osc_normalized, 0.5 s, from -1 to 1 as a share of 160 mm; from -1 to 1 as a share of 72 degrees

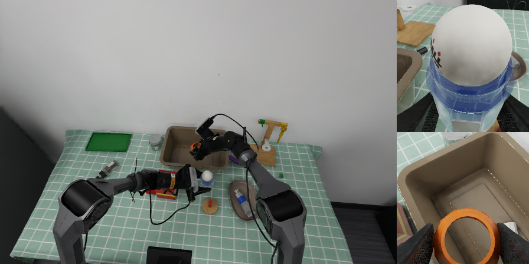R 459 -18 164, 37 56 -74, 84 -55 0, 58. L 326 -63 120, 21 -89 -40, -98 -22 -2, 49. Camera -58 -51 872, 65 4 -76, 7 -100 1

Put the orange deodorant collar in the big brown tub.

[0.365, 0.223, -0.522, 0.019, -0.009, -0.008, 0.65, 0.000, 0.000, 0.000, 0.000, 0.000, 0.000, 0.85]
